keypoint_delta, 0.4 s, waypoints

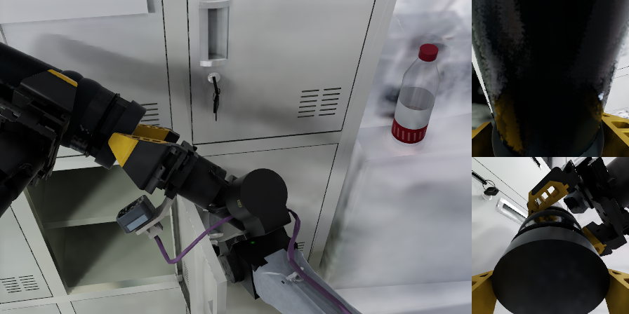R -122 476 455, -86 -43 25, 7 -61 -79, 86. L -198 440 470, 27 8 96, 39 -92 -3, 74. Camera 1112, 3 74 67, 100 -3 0

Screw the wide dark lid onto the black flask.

R494496502498480462493529527 L501501500484540501515464498
